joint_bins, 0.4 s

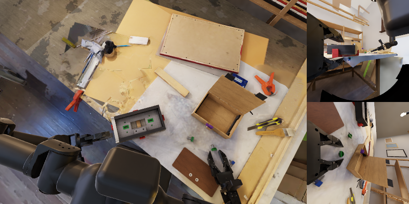R joints 14 -101 73 -110 -47 -65 -21, 277 -364 28, 82 43 -37, 47 -88 0, 49. L joints -16 93 -98 -122 -59 14 64, 162 206 39, 57 -82 0, 0 0 -100, 65. Camera 158 -38 957, 27 9 -96, 36 -93 1

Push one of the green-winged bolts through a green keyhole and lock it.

127 131 126 130 126 131 130 114 128 128 128 128 128 128 128 157
